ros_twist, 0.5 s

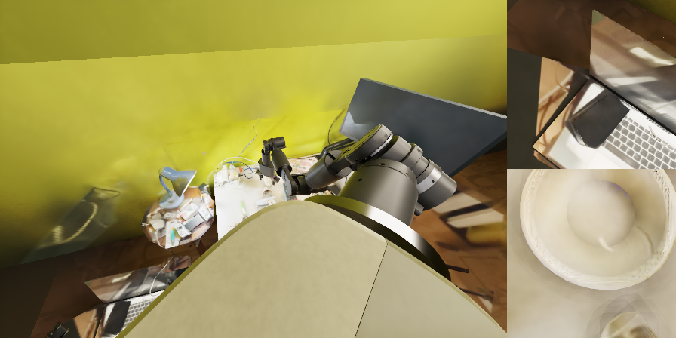R 505 -643 25, 4 -20 -98, -98 -21 0, 78. L 596 409 98, 74 1 -68, 1 -100 0, 78. Base. Head -49 46. Camera 98 -46 876, 46 -52 -72, -75 -67 0

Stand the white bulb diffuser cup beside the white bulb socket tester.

right_twist: {linear: {x: 0.003, y: -0.001, z: 0.003}, angular: {x: 0.00, y: -0.01, z: -0.01}}
right_gripper: {position: 0.048}
left_twist: {linear: {x: 0.000, y: 0.000, z: 0.000}, angular: {x: 0.00, y: 0.00, z: 0.00}}
left_gripper: {position: 0.078}
cmd_vel: {linear: {x: 0.000, y: 0.000}, angular: {z: 0.000}}
head: {pan: 0.00, tilt: 0.00}
